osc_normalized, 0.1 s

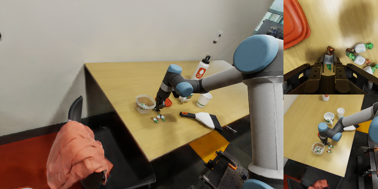R 634 -166 24, 0 0 -100, -78 63 0, 17. Camera 296 644 661, 42 -71 -56, -71 -64 29

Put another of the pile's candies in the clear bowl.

[-0.009, -0.009, 0.039, 0.000, 0.000, 0.000, 1.00]
